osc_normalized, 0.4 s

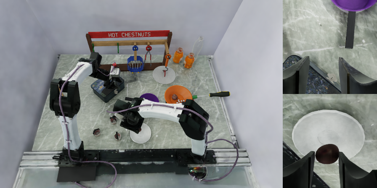R 144 4 65, 5 9 -99, 92 -39 1, 30. L 392 108 130, -4 -87 -50, -99 10 -10, 40. Camera -175 17 953, 52 -4 -85, -2 -100 3

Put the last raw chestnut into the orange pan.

[0.141, -0.097, 0.017, -0.062, -0.006, -0.291, 0.64, 0.000, 0.000, 0.000, 0.000, 0.000, 0.000, 0.10]
